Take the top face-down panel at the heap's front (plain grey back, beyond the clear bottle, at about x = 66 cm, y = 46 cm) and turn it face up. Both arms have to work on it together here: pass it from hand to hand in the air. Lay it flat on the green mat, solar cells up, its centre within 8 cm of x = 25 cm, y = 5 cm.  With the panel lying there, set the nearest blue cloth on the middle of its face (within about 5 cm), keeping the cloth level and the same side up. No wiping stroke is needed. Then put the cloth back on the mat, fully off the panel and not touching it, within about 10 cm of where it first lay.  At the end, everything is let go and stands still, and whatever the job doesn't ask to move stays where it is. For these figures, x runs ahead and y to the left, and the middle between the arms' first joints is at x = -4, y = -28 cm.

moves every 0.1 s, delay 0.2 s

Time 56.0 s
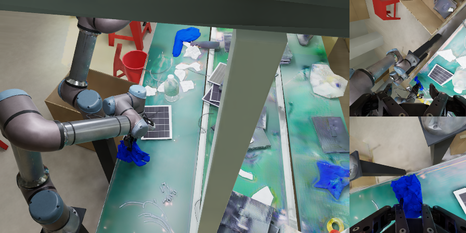C552 R446805440484593466539537584034 L448732589463553424576565509087

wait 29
R502501501501498500490
R504502503502495500490
R507503505503492501490
R510504507505488501490
R513505510506484501490
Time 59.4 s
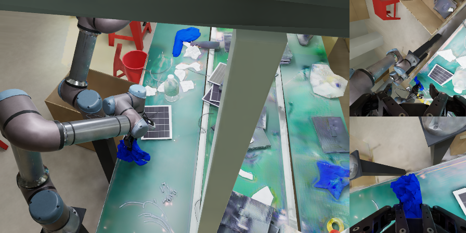C552 R446805440485593467537537585034 L448732589463553424576565509087

R516506512507481501490
R518506515508477502490
R520507517508474502490
R523507519509471502490
R526507521510468501490
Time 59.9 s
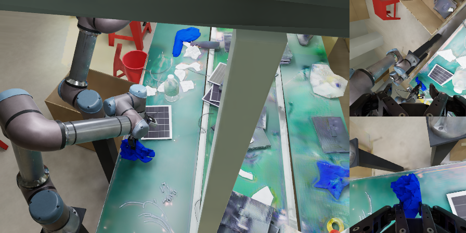C552 R450807444489595471520531593034 L448732589463553424576565509087

R528507522510465500490
R529507524510463500490
R530507524510461499490
R531506526509459499490
R532506526508457498490
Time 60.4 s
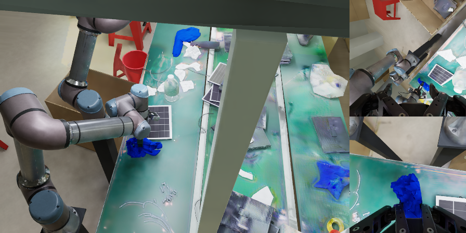C552 R457809450497597478486522597033 L448732589463553424576565509087

R533505527508456497490
R534504527507455497490
R534503528506454496490
R533502528505454495490
R533502527504454494490
